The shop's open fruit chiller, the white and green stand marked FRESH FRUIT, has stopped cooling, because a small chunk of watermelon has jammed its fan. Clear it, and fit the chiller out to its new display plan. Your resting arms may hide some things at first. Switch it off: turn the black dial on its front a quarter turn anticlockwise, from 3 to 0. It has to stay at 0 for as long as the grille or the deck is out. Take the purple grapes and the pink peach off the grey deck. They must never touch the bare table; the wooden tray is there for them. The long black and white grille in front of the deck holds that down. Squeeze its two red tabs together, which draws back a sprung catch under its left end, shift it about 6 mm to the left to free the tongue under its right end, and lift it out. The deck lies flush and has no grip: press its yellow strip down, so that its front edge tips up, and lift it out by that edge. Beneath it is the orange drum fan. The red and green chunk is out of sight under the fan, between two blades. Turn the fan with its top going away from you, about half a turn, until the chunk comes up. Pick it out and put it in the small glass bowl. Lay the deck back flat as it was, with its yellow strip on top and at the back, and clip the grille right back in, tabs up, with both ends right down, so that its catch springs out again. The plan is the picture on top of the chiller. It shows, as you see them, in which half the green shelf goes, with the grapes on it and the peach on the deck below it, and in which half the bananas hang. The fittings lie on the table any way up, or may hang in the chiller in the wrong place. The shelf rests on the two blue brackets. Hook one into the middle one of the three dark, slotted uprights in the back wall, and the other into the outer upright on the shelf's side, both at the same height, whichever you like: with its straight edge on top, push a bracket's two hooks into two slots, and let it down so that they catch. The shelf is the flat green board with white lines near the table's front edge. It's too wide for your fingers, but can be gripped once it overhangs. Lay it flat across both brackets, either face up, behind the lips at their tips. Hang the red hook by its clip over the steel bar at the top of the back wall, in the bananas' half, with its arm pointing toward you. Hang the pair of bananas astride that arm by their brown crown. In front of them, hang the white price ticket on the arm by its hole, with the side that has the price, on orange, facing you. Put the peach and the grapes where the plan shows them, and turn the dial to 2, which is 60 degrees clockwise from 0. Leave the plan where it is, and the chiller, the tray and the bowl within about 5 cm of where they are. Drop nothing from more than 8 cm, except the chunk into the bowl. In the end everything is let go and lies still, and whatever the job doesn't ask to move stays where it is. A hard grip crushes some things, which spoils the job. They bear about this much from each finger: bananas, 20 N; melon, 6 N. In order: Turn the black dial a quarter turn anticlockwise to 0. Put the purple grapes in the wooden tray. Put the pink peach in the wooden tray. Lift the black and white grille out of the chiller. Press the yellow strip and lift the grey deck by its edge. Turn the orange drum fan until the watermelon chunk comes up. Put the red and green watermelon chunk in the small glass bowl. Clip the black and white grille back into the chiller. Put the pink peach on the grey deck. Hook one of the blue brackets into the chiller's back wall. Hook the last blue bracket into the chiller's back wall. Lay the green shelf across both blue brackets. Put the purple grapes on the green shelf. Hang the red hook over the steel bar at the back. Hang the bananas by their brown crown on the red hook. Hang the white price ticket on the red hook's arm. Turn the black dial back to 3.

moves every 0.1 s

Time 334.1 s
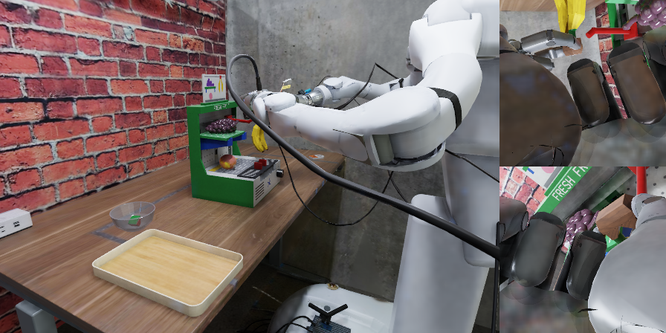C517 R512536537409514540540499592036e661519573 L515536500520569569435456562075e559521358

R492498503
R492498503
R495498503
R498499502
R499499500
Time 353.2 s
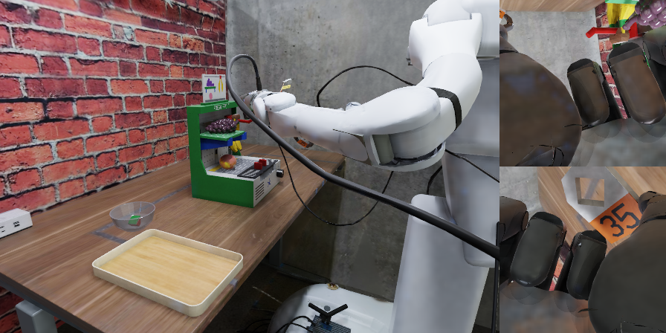C517 R567579607486582556575546452046e692527551 L515536500520569569435456562076e559521358

R483493468513486498490e501491507
R482492470513486499490e499490509
R483491470514486499490
R484493470514486499490
R483492470514486499490
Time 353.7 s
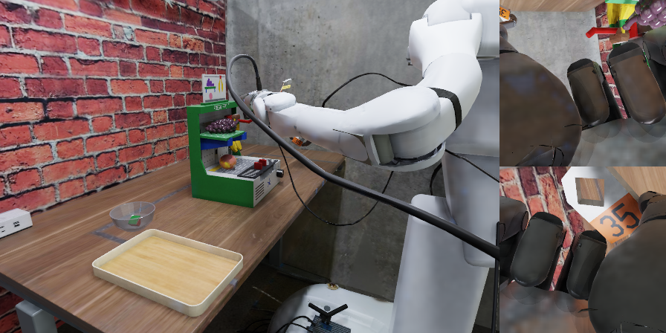C517 R558574593472566570584552484046e691524555 L515536500520569569435456562076e559521358

R484492472514486498490
R483491473514486499490
R483490474514486499490
R483492474514486499490
R482490473513487499490
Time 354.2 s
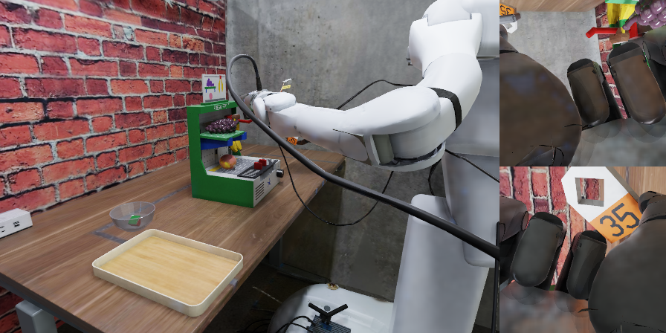C517 R551569581457550575585551515046e689521558 L515536500520569569435456562076e559521358

R481490472513487499490
R485491479509491500490
R485491478509491500490
R483489473512489500490e489497509
R486490479509491500490e491497508
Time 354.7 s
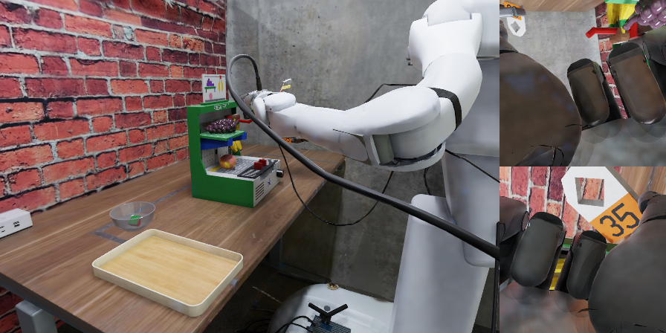C517 R542565568443535574580543541046e685521561 L515536500520569569435456562076e559521358

R486491479509491500490
R483489474512488499490
R487491481508492500490
R486489482509492500490
R483489475512488499490
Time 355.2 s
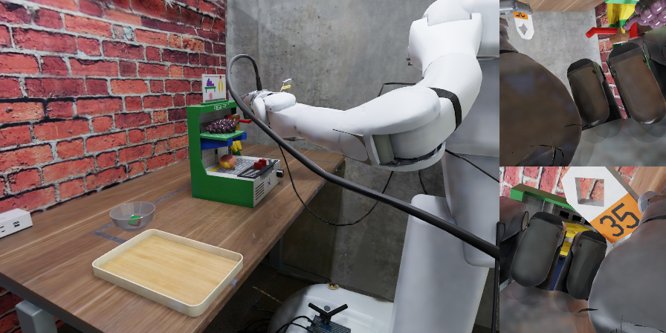C517 R536561559433525570574535558046e682520563 L515536500520569569435456562076e559521358

R480486471514486500490
R480486472514486500490
R481487471514486500490
R480485472515486500490
R480485472515486500490
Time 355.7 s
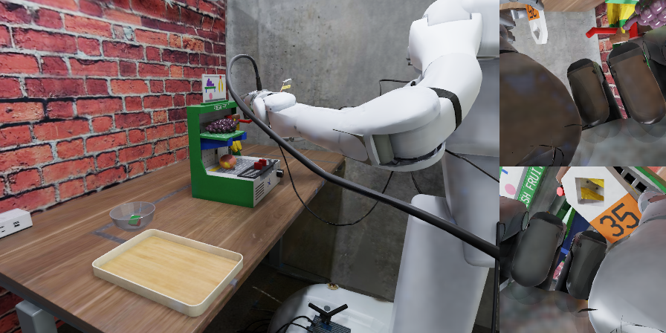C517 R526555543416509554554514583046e675520568 L515536500520569569435456562076e559521358

R481485473514487500490
R487489483508492501490
R486491489506494501490
R484494491507494500490
R483493493507494500490
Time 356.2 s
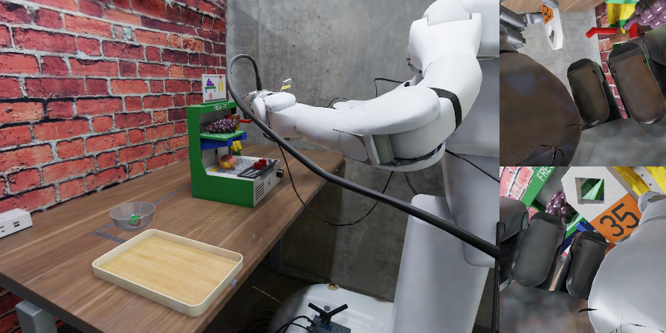C517 R519551535409503542542500591046e668521569 L515536500520569569435456562076e559521358

R485494498503497500490
R488497503
R490499504
R491500504
R492500504
